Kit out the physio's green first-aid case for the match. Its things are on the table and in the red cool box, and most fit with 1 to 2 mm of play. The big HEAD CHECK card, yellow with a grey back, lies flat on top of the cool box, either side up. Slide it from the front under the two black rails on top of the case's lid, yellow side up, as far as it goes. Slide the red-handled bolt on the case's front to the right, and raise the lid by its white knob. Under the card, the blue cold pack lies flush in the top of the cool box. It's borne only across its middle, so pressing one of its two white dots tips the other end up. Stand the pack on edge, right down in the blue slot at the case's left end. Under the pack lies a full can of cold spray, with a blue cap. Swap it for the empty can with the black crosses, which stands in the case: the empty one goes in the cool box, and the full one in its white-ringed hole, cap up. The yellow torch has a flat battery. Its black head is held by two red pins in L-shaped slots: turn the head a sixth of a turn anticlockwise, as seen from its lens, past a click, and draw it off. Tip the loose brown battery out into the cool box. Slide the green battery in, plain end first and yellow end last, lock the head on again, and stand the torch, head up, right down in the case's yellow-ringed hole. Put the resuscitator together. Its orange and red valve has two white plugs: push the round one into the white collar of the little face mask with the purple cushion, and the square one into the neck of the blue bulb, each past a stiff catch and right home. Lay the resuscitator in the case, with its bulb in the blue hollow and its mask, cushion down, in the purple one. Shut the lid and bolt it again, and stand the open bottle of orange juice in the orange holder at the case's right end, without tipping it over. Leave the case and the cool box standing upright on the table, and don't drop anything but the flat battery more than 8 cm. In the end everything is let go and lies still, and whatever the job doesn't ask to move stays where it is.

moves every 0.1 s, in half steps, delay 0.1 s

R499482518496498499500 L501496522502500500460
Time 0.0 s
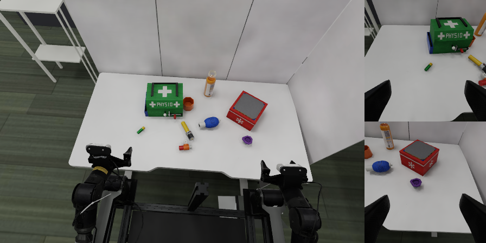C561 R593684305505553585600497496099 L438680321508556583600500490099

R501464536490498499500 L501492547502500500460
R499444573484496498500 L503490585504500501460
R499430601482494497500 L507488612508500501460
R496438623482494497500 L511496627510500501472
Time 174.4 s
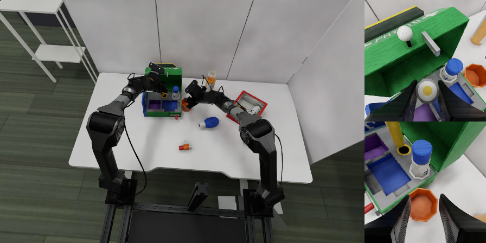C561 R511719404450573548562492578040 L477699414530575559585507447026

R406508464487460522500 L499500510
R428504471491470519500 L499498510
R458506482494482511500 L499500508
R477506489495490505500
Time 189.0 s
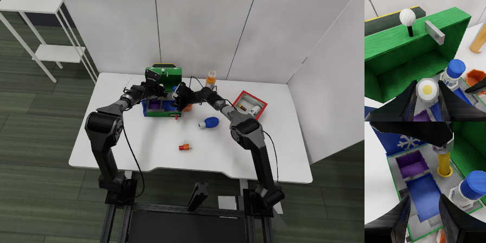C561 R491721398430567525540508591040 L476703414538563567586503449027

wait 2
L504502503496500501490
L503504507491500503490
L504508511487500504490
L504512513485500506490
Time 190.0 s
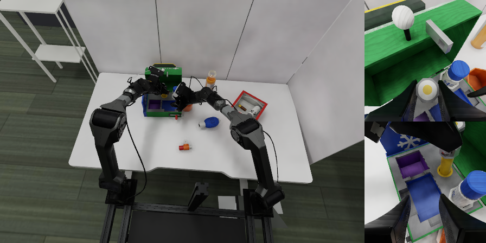C561 R491721398430567525540508591040 L478706417536572559585501447027

L501524504
L500528502
L500526502
L500526502
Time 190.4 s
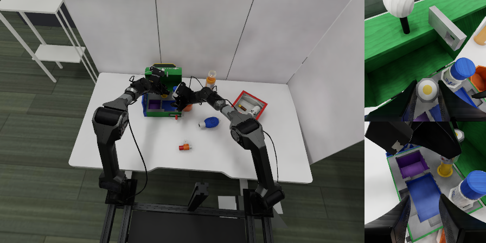C561 R491721398430567525540508591040 L478710418535575556585500447027

L498520500
L498514500
L498510500
L498508500
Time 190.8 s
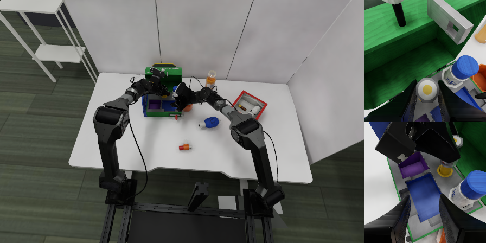C561 R491721398430567525540508591040 L479712418536575556584500446027

L498508500
L498508500
L498506500
hold
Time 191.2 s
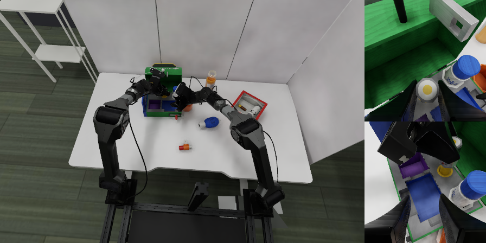C561 R491721398430567525540508591040 L478712418535575557585500448027

hold
hold
hold
R500500500500500500522 L500498500500500500516
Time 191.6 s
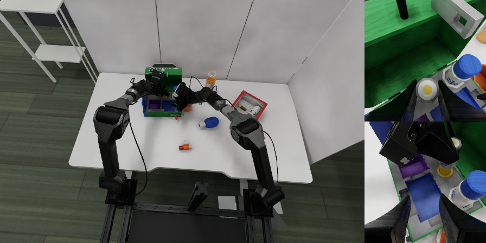C561 R491721398430567525540508591040 L478713418535575557585499448027

R500500498500500500522 L500500500500500500516
R502500500500500500512 L500498500500500500513
hold
hold
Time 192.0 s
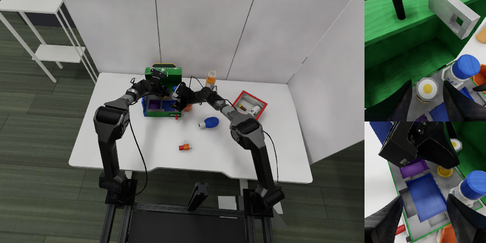C561 R491721398430567525540508591062 L479713418535574557585499448041

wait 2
R526502488497500493500 L491490493
R550502475494498485500 L484480485
R589502457492498473500 L474466472
R621498447491498464500 L471454461
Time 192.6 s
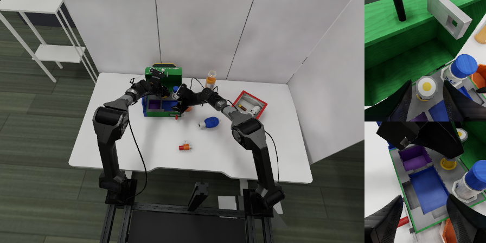C561 R495722394433571522539509592062 L478711417535574557586499448041

R638496442490498460500 L478460430495510507500
R643498439488498458500 L491470401492520513500
R643500437488498456500 L503488373487530522500
R643502435488498456500 L516500355484538526500
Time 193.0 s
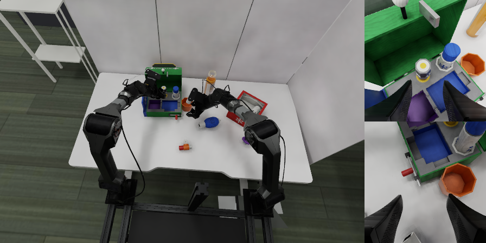C561 R517722384450585516538506592062 L475704406535576554583502444041

R643504435488496456500 L525510346481544530500
R644504433486496455500 L527516344481546530500
R644502433486498455500 L533524347479548531500
R646502433486498455500 L536532352479550533500
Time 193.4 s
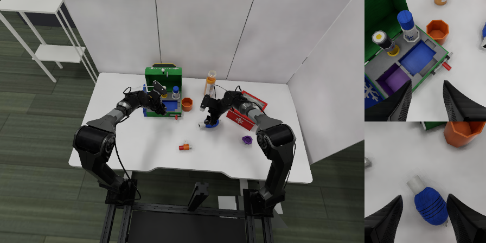C561 R540722373471595508537504593062 L480704381534586539566507425041

R646500433488498456500 L544542357479550535500
R646500433488498456500 L549550362481552535500
R646500431486498455500 L556560373480552537500
R646500431486498455500 L560568382480552537500
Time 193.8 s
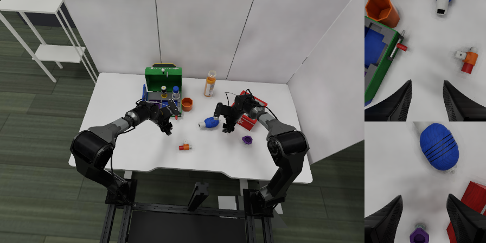C561 R563721362494600500535502594062 L490711358527594520540508409041

R637504436488498458500 L559578404481546535500
R628506440490498460500 L558580424483542532500
R591520461494498473500 L540568460489528521500
R558532478496500483500 L523560483494514511500
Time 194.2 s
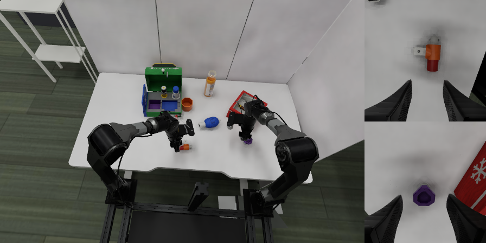C561 R584722351515599493533501594062 L501724342512599505513503401041

R527524494501500492500 L507536497499506506500
R514514502 L506518503
R510508503 L502508500
R508506501 L498506500
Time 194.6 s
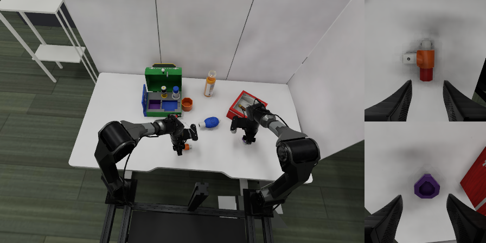C561 R588724349520598492533501594062 L503729340510599503510502401041

R508506501 L498506500
R508506501 L498506500
R508504501 L498506500
R504504501 L498504500
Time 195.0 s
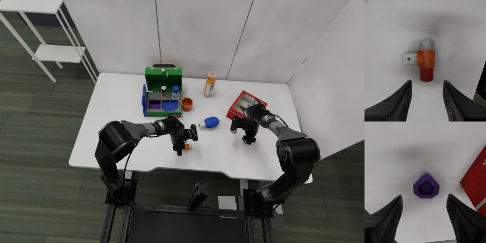C561 R589724349520598493533500594062 L503729340509600503509502400041

R502502500
hold
hold
R502510500 L500508500500500500492
R502520500 L502518500500500500492
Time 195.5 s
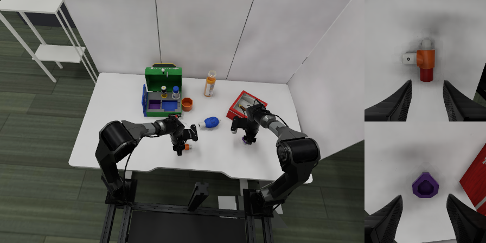C561 R589725349521598493533500594062 L503730340509600503509502400040

R504532501500504500500 L502530500500500500495
R506542501 L502540500
R506542501500506500500 L502540500
R506538501 L502536500
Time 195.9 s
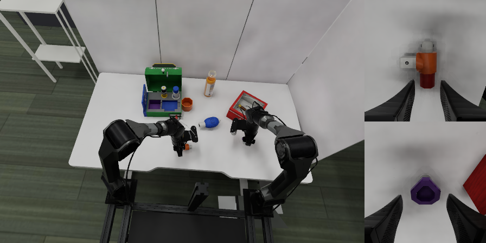C561 R590730349521598492535500594062 L504735341509600503509503400034

R506530501 L500528500
R504524501 L500522500
R502514500 L498512500
R502506502 L498506500
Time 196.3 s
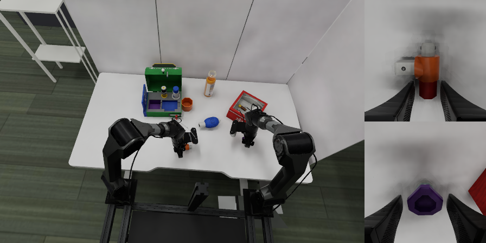C561 R591735349521598492536500593062 L504739341509600504510503400034

hold
hold
L496502497
hold
hold
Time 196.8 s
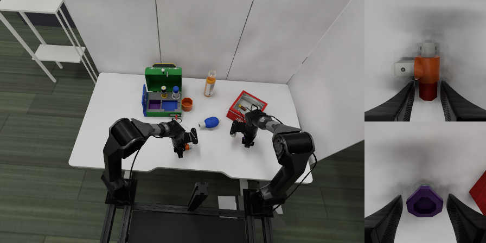C561 R591736349521598492536500593062 L504740341509600504509503400034

hold
hold
hold
R500500500500502500460 L500500502500498500466
R498500500500502500460 L500500502500498500466
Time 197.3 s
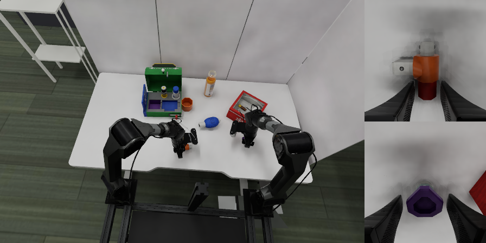C561 R591736349521598492536500593055 L504740341509600503509503400028

R498500500500500500460 L500500502500498500479
R500500500500500500460 L500500502500498500479
R500500500500500500460 L500500502500500500479
R500500500500500500460 L500500502
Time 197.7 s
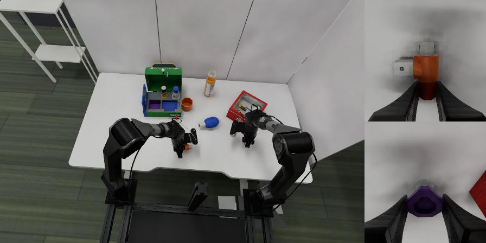C561 R591736349521598492536500593046 L504740341509600503509503400022

R500488500 L500488500
R500474500 L500476500
R490460499501504504490 L501456504502500498490
R481446493500506510490 L506438513505500495490
R442454483500518526490 L515436549522498485490
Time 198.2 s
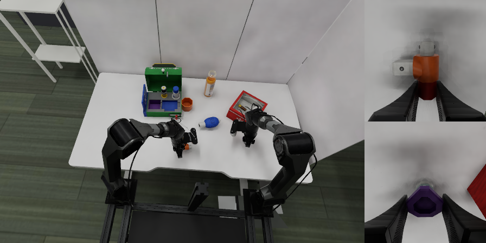C561 R591733349520598492537500593046 L503737340509600503509503400022

R407470472498530542490 L525444579538498475490
R385476471496538552490 L530448598549500469490
R379476472496542556490 L531450602552504465490
R378468476496542556490 L531450592552508465490
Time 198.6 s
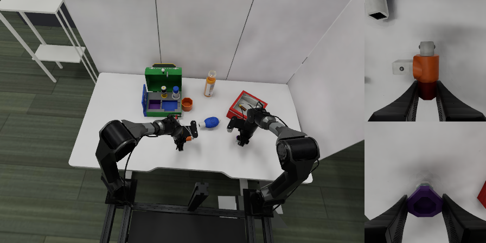C561 R578730345498599489552510585046 L507729351520596521510519402022

R379460482496542556490 L532448584550510463490
R382452490496544556490 L537450566546514460490
R385444497496546556490 L541452553545520456490
R392436506496546556490 L541466522537528455490
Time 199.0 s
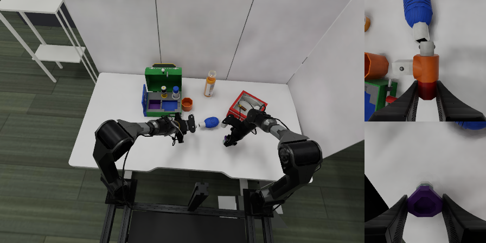C561 R559726342466594490565531569046 L511723364539582542511542410022

R397430511496546556490 L543478496529534454490
R411428515496544552490 L542496462512536457490
R421428516497542548490 L537510441500536462490
R441440515498532538490 L540496447496524473490
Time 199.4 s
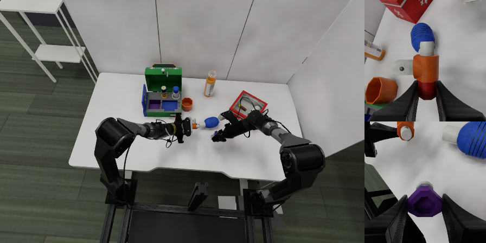C561 R543717343440580499569552550046 L516721362564564543506552415022

R456450512499524530490 L542480462498514484490
R473466506501514518490 L531476480499506492490
R484476502502506510490 L522480491501502494490
R490482500503502507490 L512482502
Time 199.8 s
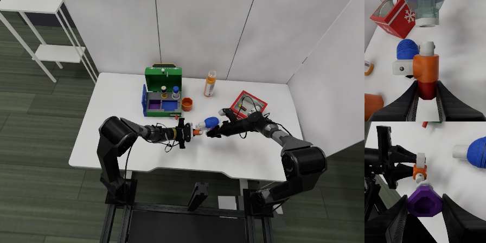C561 R536712345430571506567562540046 L520722355572560536502549413022

R492484499 L510482503
R492484497 L509482505
R492486497 L510482503
R494488497 L510484503
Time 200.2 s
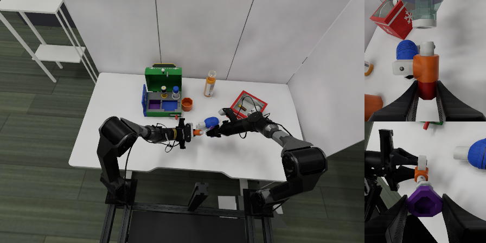C561 R535711345429570507567563539046 L520721355572559536503549413022

R496492497 L507488505
R498496498 L504492503
L502496502
hold
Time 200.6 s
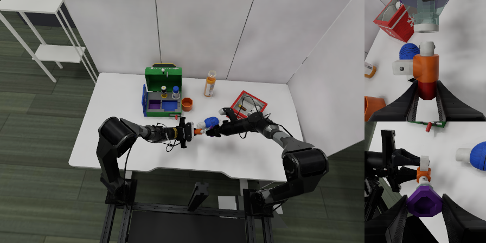C561 R535710345429570508566563540046 L521719355573558536503550413022

hold
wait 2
L502500498498500500490
L505500497496500497490
L507500495
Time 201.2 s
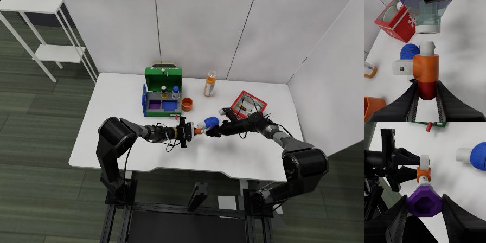C561 R535710345429570508566563540046 L522719356573558536504550413022

L509502493496500497490
L509502493
L509500495
L507502497
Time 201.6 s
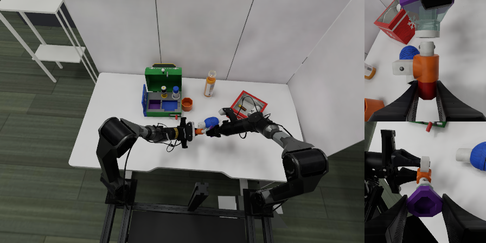C561 R535710345429570508566563540046 L523719355574557536505549413022

L504502499
L502502498
L502502498
L504500499
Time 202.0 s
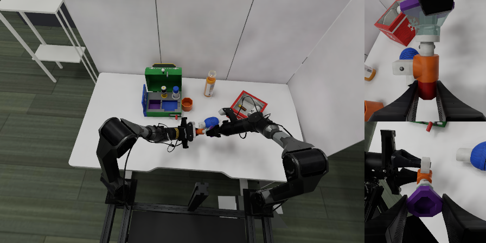C561 R535710345429569508566563540046 L524718355574557536505549413022

L504500499
L505498497
L505498497
L504498499
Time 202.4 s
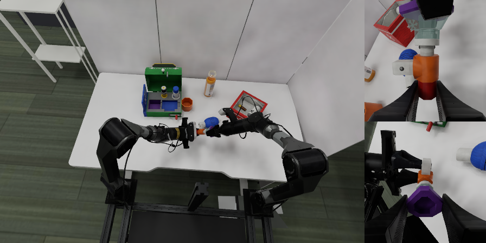C561 R535710345428569508566564540046 L524718354574557535505548413022

hold
hold
hold
hold
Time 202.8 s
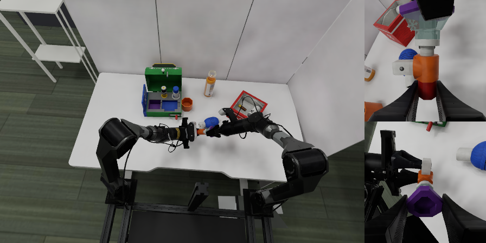C561 R535710345428569508566564540046 L525718354574558536505548412022

hold
L504496499
L507494497
L511490496
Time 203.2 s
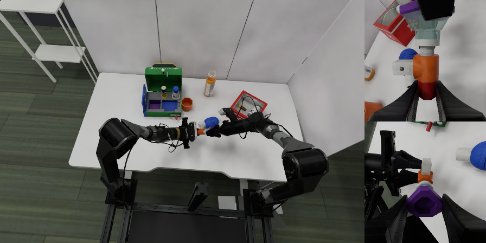C561 R535710345429569508566564540046 L525718354573558536505548412022

L515486494
L519484493
L524478491
L526476490503504494490
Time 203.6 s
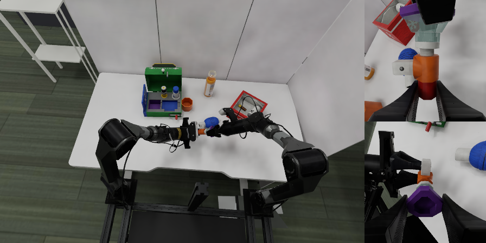C561 R535710345429570508566563540046 L526717354572559536505547412022

L517482492
L519482493
L519482493503502494490
L519482493503504492490
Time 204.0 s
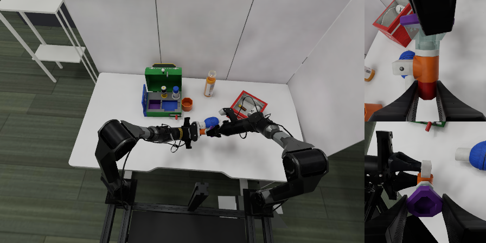C561 R535710345429570508567563540046 L527716354571560536505547412022

L519480493503504492490
L512486498503504492490
L504492501503504492490
L499498504503504492490
L493502505503504492490
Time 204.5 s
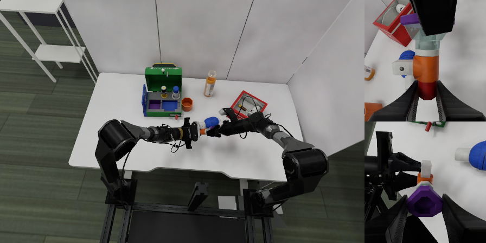C561 R535710345429570508567563540046 L527716354571560537506547412022

L493504505503504494490
L491506505
L493506505
L493506503
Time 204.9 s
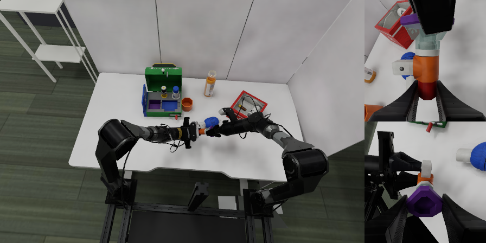C561 R535710345428569508566564540046 L526716354573557536505548412022

L493506503
L493508503
L493508503
L493506503
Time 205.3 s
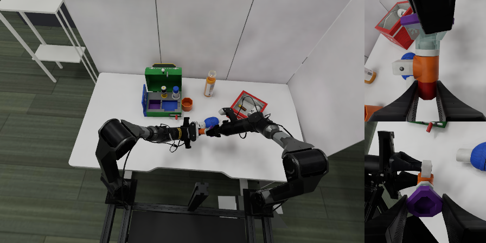C561 R535710345428569508566564540046 L526716354574557536505548413022

L493506503
L494506501
L496506499
L496504499
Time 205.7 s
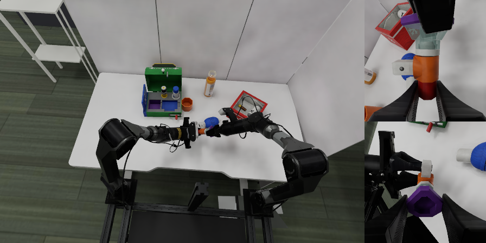C561 R535710345428569508566564540046 L526716354575556536506548413022

L496504499
L496504499
L496504499
L496504499
L496504499
L496504499
L498504500
hold
L498504500
hold
R500502502500500500519
R500500502500500500519
R500500500500500500516
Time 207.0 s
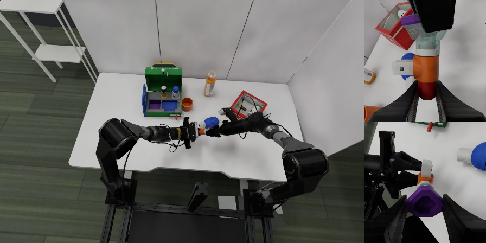C561 R535710345428569508566564540054 L526716354575556536506548413022

R501502504
R503502507 L502496500
R503502507 L502496500
R501502504
R512492504
R524484504
R538470502501502496500 L496502499510508512490
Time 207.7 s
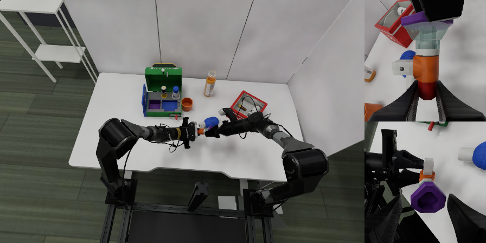C561 R535710345428569507566564540063 L525717354574557536506548412022

R549458499503502496500 L490508500521518523490
R568476518513504478500 L479512505536532542490
R581500539524506459500 L472510510551544552490
R595514557532508446500 L464502523558548559490
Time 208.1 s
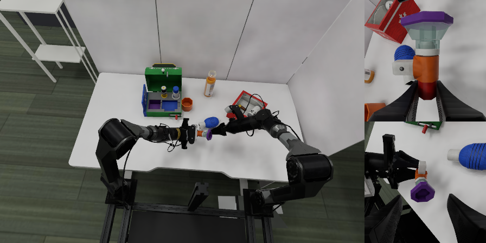C561 R543706346433574510570558543063 L523721353568564535488556418022

R604516572537510441500 L457498530561548562490
R609504581543510442500 L451490541561546564490
R611494585545510442500 L448484547561546566490
R606480589549508445500 L447474555559544565490
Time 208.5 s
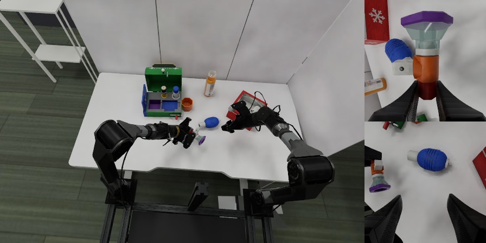C561 R560710357459588525583524550063 L515723356554574539447566447022

R603468592553504445500 L444468560559542565490
R595456595554500448500 L442456566559540565490
R587446596556494448500 L441448570559536567490
R568438597558486448500 L438436574560534570490
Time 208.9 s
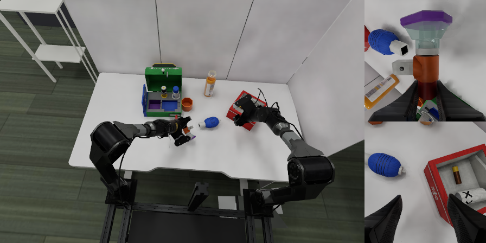C561 R576707371486586549584484552063 L506721364537577551416551484022

R554436597560480450500 L438426576558530569490
R525444591558466452500 L443420572555526565490
R500450583555456456500 L445418567552522560490
R464476561544442460500 L458428552542514547490
